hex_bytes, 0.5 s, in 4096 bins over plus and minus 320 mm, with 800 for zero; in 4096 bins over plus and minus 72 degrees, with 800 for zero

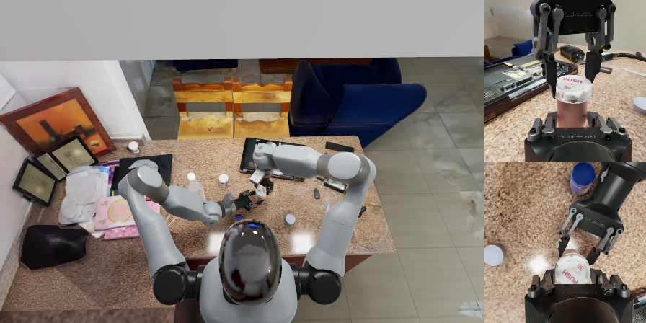R 99 1182 604, 0 100 0, -83 0 56, 55. L 99 1231 604, 78 40 48, 52 0 -85, 48. Camera 1272, 0 84 55, 100 0 0

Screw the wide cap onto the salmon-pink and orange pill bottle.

7FD8068188067FDB8FDC97FF7FF800800800800EFE
